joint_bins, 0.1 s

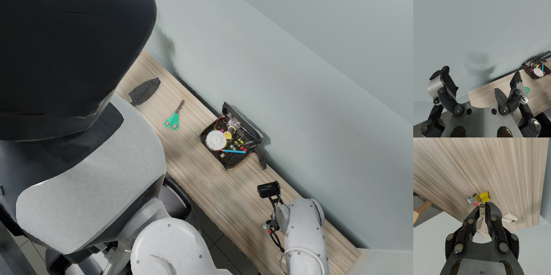R joints 4 -6 -33 -112 -33 -20 54, 269 -395 56, 0 0 -100, 87 -49 0, 11. L joints 96 -72 -149 -118 14 -50 -70, 353 448 356, 90 -37 -25, -38 -92 -1, 121. Camera 66 -265 994, 24 25 -94, 72 -69 0

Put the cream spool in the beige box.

129 135 129 130 140 139 132 0 128 128 128 128 128 128 128 255
